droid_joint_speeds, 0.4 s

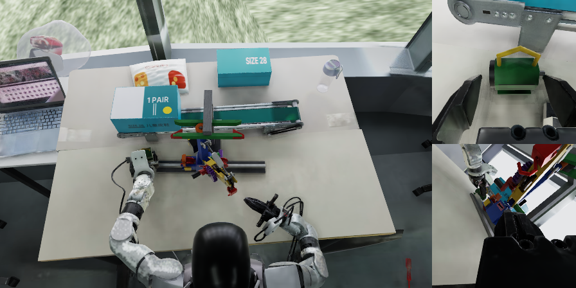R joints -16 -35 14 32 -11 -79 12, 249 -86 91, 47 86 20, 48 -44 76, 0. L joints -59 60 -69 31 -94 1 21, 438 274 35, 85 18 -50, 21 -98 0, 68. Camera -30 8 1063, 45 0 -90, -3 -100 -2

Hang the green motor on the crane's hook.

[0.00, 0.00, 0.00, 0.00, 0.00, 0.00, 0.00, 1.00, 0.00, -0.06, 0.02, 0.08, 0.02, 0.00, 0.00, 0.69]
